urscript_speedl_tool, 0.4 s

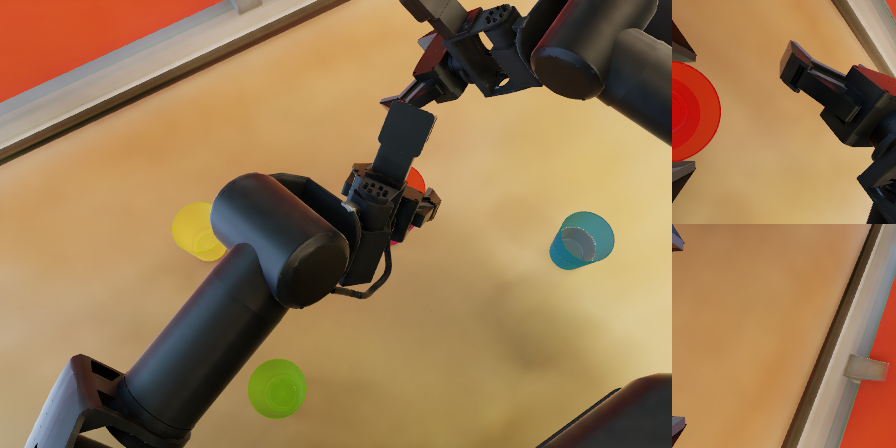R 89 729 488, -56 77 31, 49 0 87, 107. L 81 714 315, 28 76 58, 90 0 -43, 74. Camera 868, 0 94 34, 100 0 0

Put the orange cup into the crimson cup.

speedl(in_tool([0.000, 0.000, 0.000, 0.00, 0.00, 0.00]), a=5) # right
rq_move(0) # right
speedl(in_tool([-0.037, 0.000, 0.043, 0.00, 0.00, 0.00]), a=5) # left
rq_move(105) # left
